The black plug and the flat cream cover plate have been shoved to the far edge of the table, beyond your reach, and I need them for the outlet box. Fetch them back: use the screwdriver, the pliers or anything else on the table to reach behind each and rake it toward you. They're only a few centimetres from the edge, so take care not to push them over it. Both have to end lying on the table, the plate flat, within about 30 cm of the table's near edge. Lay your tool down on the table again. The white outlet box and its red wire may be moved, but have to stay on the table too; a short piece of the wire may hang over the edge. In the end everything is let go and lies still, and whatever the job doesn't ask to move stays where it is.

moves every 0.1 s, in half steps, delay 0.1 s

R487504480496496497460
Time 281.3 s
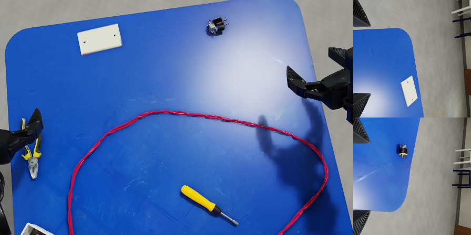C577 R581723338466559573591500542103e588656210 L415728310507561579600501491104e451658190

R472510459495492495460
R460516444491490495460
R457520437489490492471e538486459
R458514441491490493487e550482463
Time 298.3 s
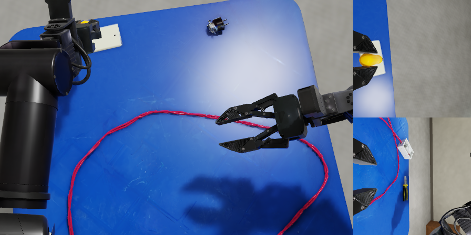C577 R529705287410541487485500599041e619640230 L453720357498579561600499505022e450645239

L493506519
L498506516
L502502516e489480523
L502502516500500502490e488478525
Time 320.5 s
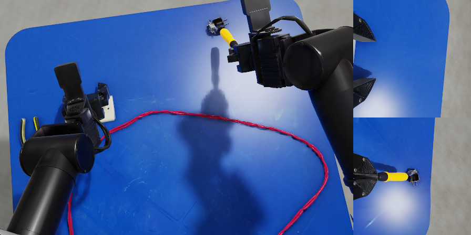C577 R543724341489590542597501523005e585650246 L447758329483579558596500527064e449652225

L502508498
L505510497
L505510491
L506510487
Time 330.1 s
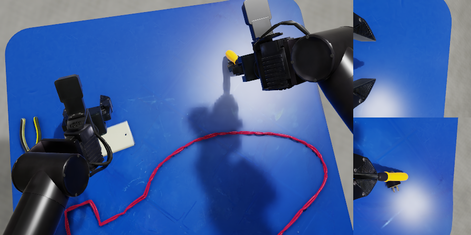C577 R547733334492595530597501524005e594643253 L450751318484580557597500526065e441655210

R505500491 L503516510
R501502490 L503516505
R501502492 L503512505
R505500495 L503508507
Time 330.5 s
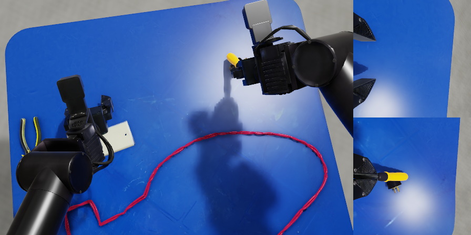C577 R548733332493595530597500524005e595644251 L450755319484580557597500526065e443655213

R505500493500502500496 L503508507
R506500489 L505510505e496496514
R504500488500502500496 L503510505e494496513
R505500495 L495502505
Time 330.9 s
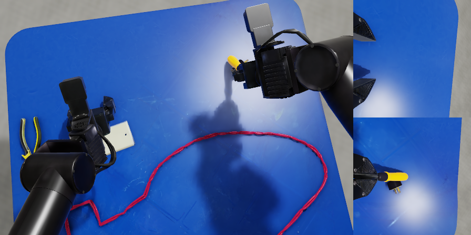C577 R548733330493595530597500523005e596645250 L451757319485581557596500526065e444655214

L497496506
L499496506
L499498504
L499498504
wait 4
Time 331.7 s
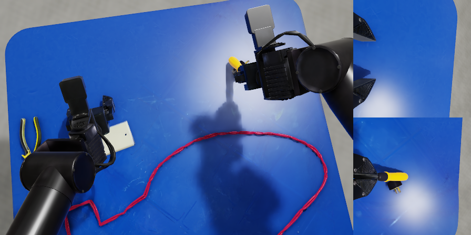C577 R549733329493595530597500523005e596645249 L451757319484580558597500526065e444654215

hold
R500490502 L513498494
R497480504 L526498486
R499476504 L538502475
R501476506502500500496 L541506470
R507476509506502501496 L535510469
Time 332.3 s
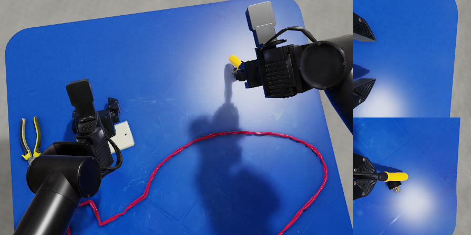C577 R549729330493595530597500522005e597645249 L455757317484580558597500526065e445655213

R509478505 L527514468
R518490499510500501496 L517514468
R524498500516500502496 L510512471
R532512489514502502496 L506510473e488500486
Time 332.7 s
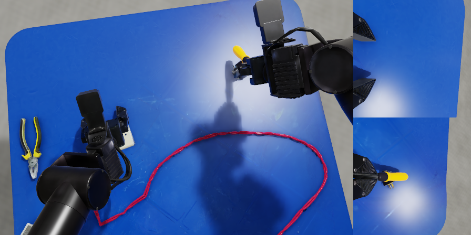C577 R551725332492593537598500521005e601645245 L460758312485580558597500526065e446656209

R530516488516502504496 L505510468e484498484
R536522487519502505496 L504510462
R541530482520502503496 L506510456
R542534478518500503496 L508508445
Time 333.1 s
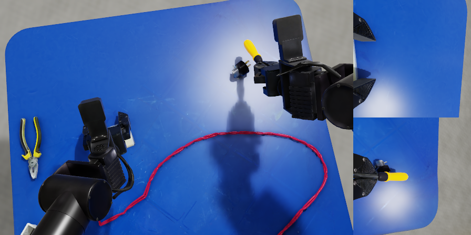C577 R559727332490586551598500519005e609645235 L461758308484579559597500526065e444656205

R539532480518500503496 L510508433
R541530482520502503496 L510510431
R539532480519502505496 L510510431
R540536478518502503496 L512508431
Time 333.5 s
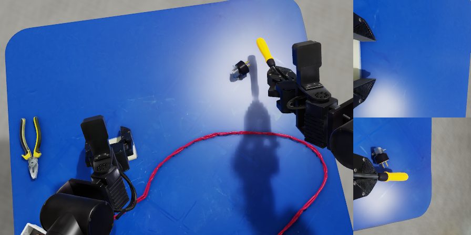C577 R567732331489576564598500517005e615645225 L463758298484579559597500526065e442656197

R541536480518502503496 L512508431
R535538483516502504496 L512508431
R533540483514504504496 L510508431
R524540485512502502496 L510508431
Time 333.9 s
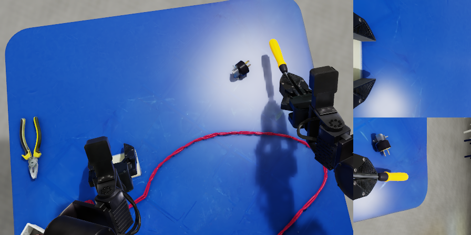C577 R575737329488565575599500516005e614646217 L465758287484579559597500526065e440655189

R520542487510502501496 L510508431
R511542492506502503496e462522494 L512506431
R505540495504500501496 L510508431
R504532503 L510508431
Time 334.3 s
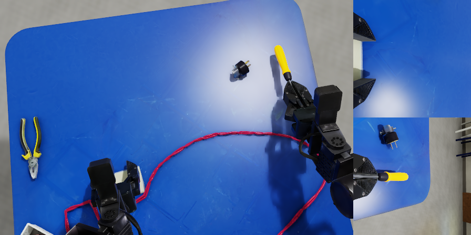C577 R579745327488560579599500515005e609649215 L467758276484579559596499526065e439654181

R501532504 L510510429e505488452
R495528503 L513510425e507488451
R495524503 L515510423
R495518503 L515512427
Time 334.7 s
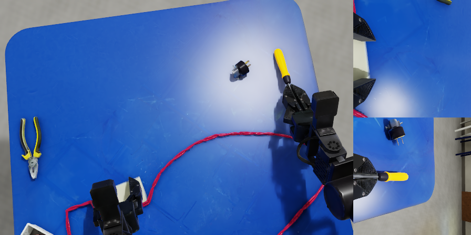C577 R580751327489559580599500514005e603652218 L469758265484579560597500526065e440652174

R496518499 L511510437
R495518495 L508510445
R495516495 L506510460
R495516493 L505510464
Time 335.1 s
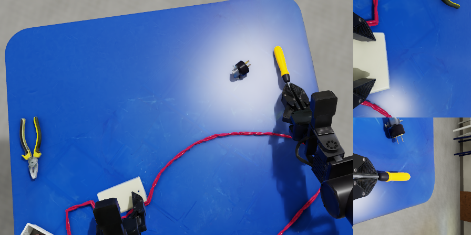C577 R580753328489558581599500514005e600653220 L471758257484579559596499526065e440650169

R495512493 L505510464
R495512495 L503510464
R495512495 L503510466
R495512495 L503510464
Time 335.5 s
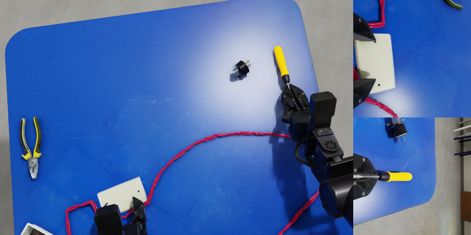C577 R580754328489558581599500514005e599653221 L472758254484579559596499526065e440650167

R495512493 L505510464
R495510495 L505510466
R495508495498498502526 L502510474
R495508495498498502526 L501508480
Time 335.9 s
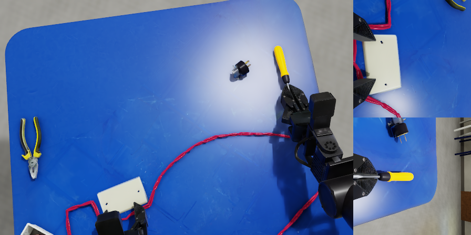C577 R580755328488558580599500514007e598653221 L472758251484579559596499526065e440649166

R494504497500500500521 L501508482
R494502499500500500508 L499508482
R496500501 L499508482
L500508484
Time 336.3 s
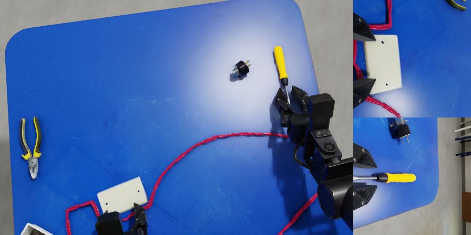C577 R579756327488559580599500514030e598653221 L472758251484579559596499526065e440649165

L500508484
L500508484
L500508484
L500508484
L500508484
L500508484
L500508484
L500508484
L500508484
L500508484
R501484496 L502510474
R499466494 L505510466
R491456495494494497540 L509512451
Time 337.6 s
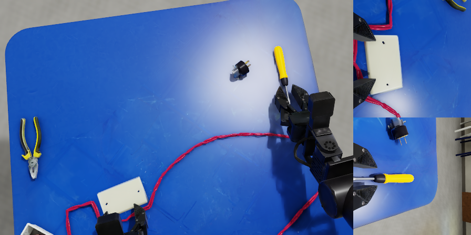C577 R579753328488559580599500514030e600653220 L473758250484579559596499526065e440649165

R480454499490490497540 L513512441
R459460514485484494540 L514512429
R445476518479480493528 L518512422494502499500
R437474533479476493517 L518514418494502499500
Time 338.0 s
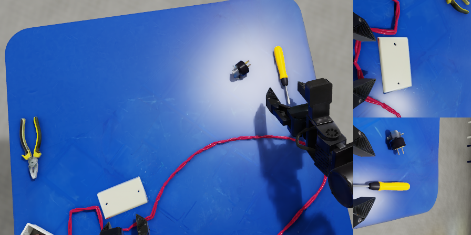C577 R574747327484568571597499523074e609648220 L474758243484578560596499526065e441647161

R436476539477476491508 L518514416492502501500
R435474543477476491500 L518514418492502501500
R433472545477476493500 L518514422492502499500
R439476542481478493500 L514514435492500499500
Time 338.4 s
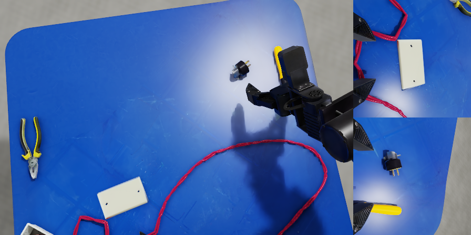C577 R561745332478582553592499540086e609646234 L477757233485578561597499526065e442645157

R444478540483480493500 L510514445492500501500e515490478
R468486526490490497500 L508494457492502501500
R485488518 L505476466492500499500
L496468499
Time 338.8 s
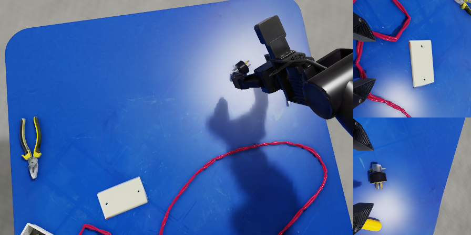C577 R553742338476588542587500550086e603643247 L479756226485580559597499526065e443643154

L492470525
L487478549
L484482566
L485486560
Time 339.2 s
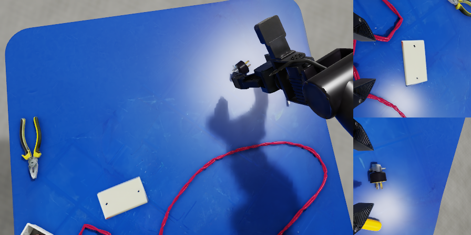C577 R553742338476588542587500550086e603643247 L478751231486581557597499526065e439642154

L485492562
L484500564
L483496576
L485496577e510520528
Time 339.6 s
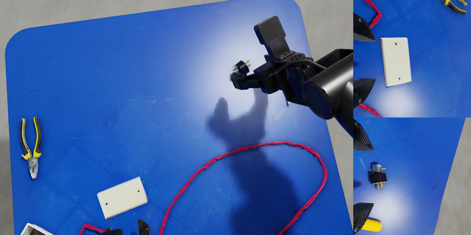C577 R553742337476588542587500549086e603643247 L475751243485581557597500526065e438645159

L486498579e514520528
L485496575
L487498575
L487500575
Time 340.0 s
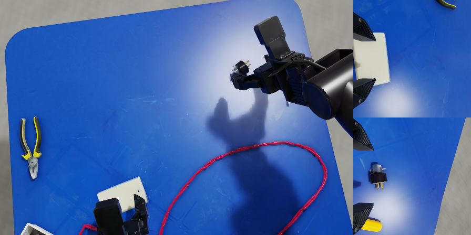C577 R553742337476588542587500549086e603643247 L473751257485581557597500526065e439648165

L488498571
L491496545
L493502535
L495510532
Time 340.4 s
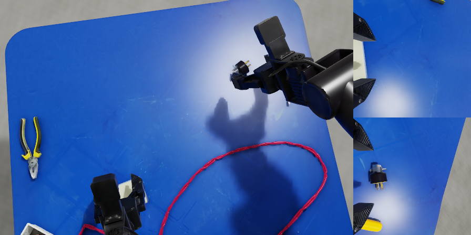C577 R553742337476588542587500549086e603643247 L471751268485580558597499526065e440651172

L493508535
L496506530
L495504519
L498506514
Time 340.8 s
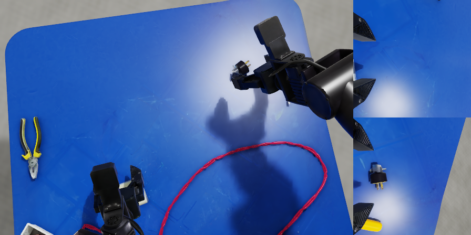C577 R553742337476588542587500549086e603643247 L470753274485580558597499526065e441653176

L498510512
L498510512
L498508514
L498508514
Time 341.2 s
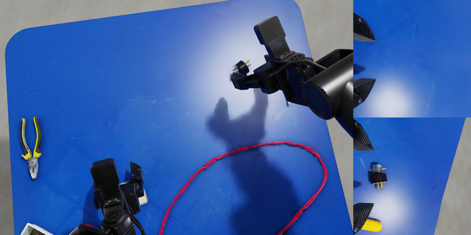C577 R553742337476588542587500549086e603643247 L470755276485580558597499526065e442654178

L499506510
L499502506
hold
hold
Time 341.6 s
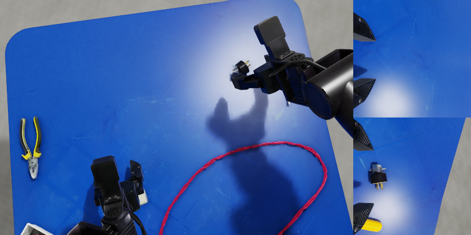C577 R553742337476588542587500549086e602643247 L470756277485580558597499526065e443655179

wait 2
R500506502 L501506492
R497512506 L503514482
R495514507 L506518473
R495512509502498500500 L508518471
R494516511 L511514469
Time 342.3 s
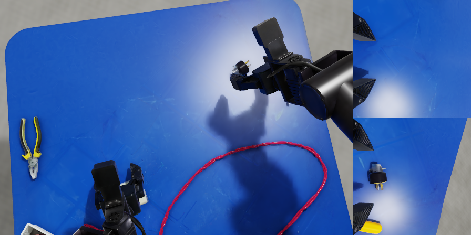C577 R552745338476588542587500550086e601644248 L470758275485580558597499526065e444655178

R494522511 L513510468
R492522513502498502500 L520508462
R494522513 L525508455
R496522512 L530508448
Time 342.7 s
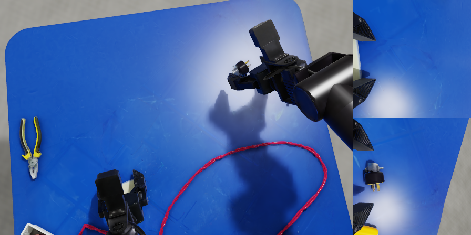C577 R551750340475587542586500550086e596645249 L472758270484579559596499526065e445654175

R492520513 L530508446
R492518513 L526508445
R494518511 L524508445
R496514512 L520508444
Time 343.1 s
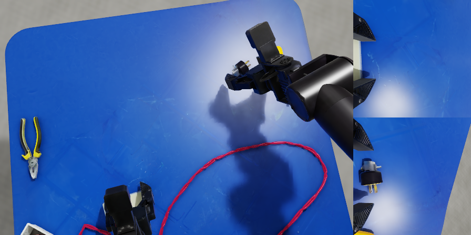C577 R550755342475587542586500551086e591645252 L476758263485579559596499526065e446653171

R495510509 L516508444
R495506509 L512508445
R495506509 L510508447
R497504508502498500460 L506508462
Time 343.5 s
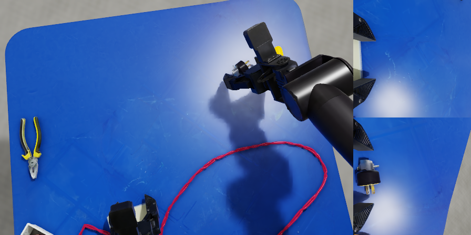C577 R550758343475587542586500551086e587645254 L479758255485579559596499526065e447651167

R497498506502498500460 L502508476
R499498504500500500460 L500506484
R499498504500500500461 L500506484
R502498502500500500465 L500506486
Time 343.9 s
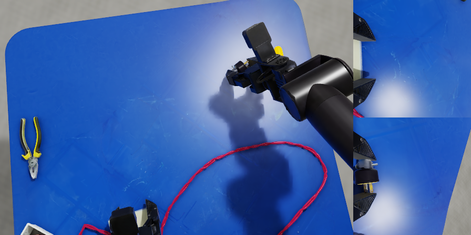C577 R549758343475587543586500551056e586644255 L480758253485579559596499526065e447651166

R502498502500500500465 L500506488
R502498500500500500465 L499506490
R501478496 L499488492
R501460494 L499470492
